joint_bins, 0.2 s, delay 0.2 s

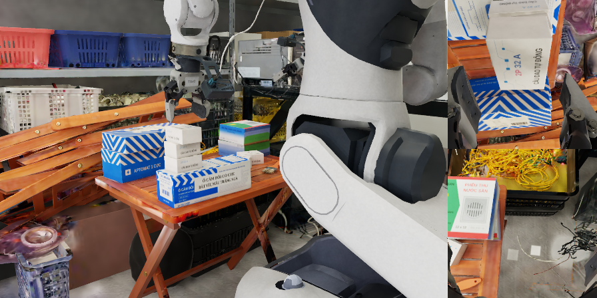R joints -99 -79 95 -126 -78 -4 65, 461 -256 268, 81 9 -57, 11 -99 1, 126. L joints -38 -53 88 -133 121 -22 -5, 258 298 204, 14 0 -99, 0 100 0, 77. Camera -499 786 334, 76 -61 -22, -62 -78 0

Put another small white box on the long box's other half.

128 128 128 128 128 128 128 255 130 122 119 130 127 126 133 159
